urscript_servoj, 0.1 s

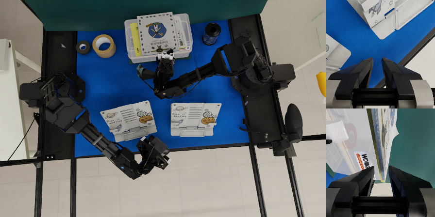R joints 12 36 -2 -64 106 40, 102 -65 157, 94 -28 -19, 19 -5 98, 20. L joints -47 45 -25 44 77 -106, -292 6 74, 48 -47 -74, -70 -72 1, 12. Camera -318 -2 941, 21 -1 -98, -8 -100 0
servoj([0.2075, 0.6239, -0.0324, -1.1176, 1.8491, 0.6917]) # right
rq_move(170) # right
servoj([-0.8178, 0.7771, -0.4324, 0.7593, 1.3497, -1.8493]) # left
rq_move(203) # left

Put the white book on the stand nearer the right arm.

servoj([0.1904, 0.5922, -0.0039, -1.1308, 1.8228, 0.7014]) # right
rq_move(164) # right
